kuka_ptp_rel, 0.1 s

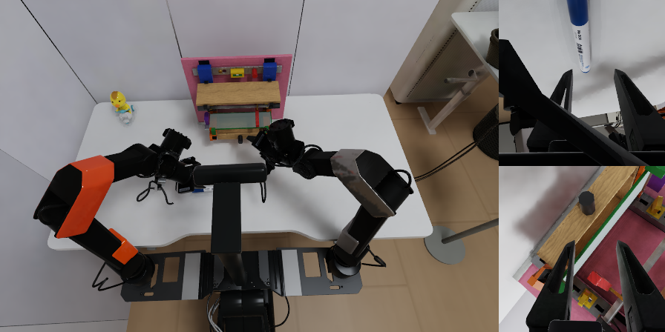R joints 41 97 -50 -19 -1 -116, 335 -56 118, 66 56 -50, 9 60 79, 35. L joints -36 92 -58 28 -17 -126, 224 109 66, 12 -48 -87, 99 -1 15, 36. Camera -147 -32 806, 49 -1 -87, -5 -100 -1

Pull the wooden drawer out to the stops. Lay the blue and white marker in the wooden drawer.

R: PTP_REL {A1 0.08, A2 1.18, A3 -0.95, A4 0.34, A5 -0.03, A6 -2.44}
R: GRIP(33.9)
L: PTP_REL {A1 0.86, A2 0.28, A3 0.27, A4 0.38, A5 -1.47, A6 -0.26}
L: GRIP(36.8)
